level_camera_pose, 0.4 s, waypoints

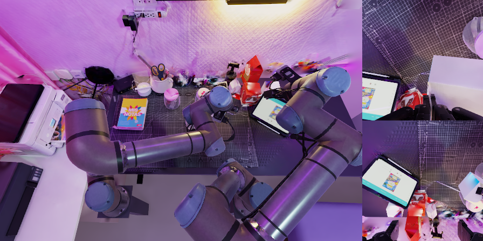R 389 654 467, 2 87 48, -100 1 3, 87. L 216 818 522, 30 86 41, -87 7 49, 4. Camera 1090, -2 88 48, 100 2 0
R597664367502587548400501503087 L554704380530586541413507549004

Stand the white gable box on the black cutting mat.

L564706381530586541413507549004
